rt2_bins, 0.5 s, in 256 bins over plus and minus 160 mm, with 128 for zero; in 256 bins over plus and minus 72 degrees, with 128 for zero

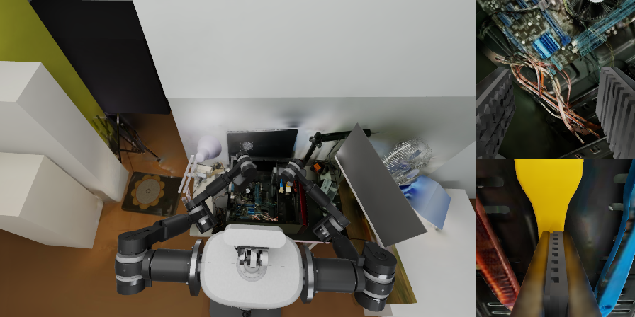R 549 -209 187, 20 0 -98, 2 100 0, 0. L 453 22 252, -8 -11 -99, 79 -61 0, 40. Camera -126 30 1492, 52 4 -85, 6 -100 -1

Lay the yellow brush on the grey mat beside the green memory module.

0 125 126 131 128 128 128 191 128 128 128 128 128 128 128
